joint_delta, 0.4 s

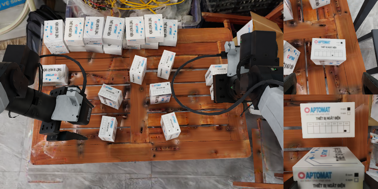R joints 3 93 64 -43 -1 -5, 351 -208 81, 31 3 -95, 14 -99 1, 50. L joints 5 85 55 -67 42 97, 224 134 108, -3 -68 -73, -100 1 3, 77. Camera 100 -15 703, 32 3 -95, 10 -99 0

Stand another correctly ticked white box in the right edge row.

R500519499523488492458 L480501480533540493501
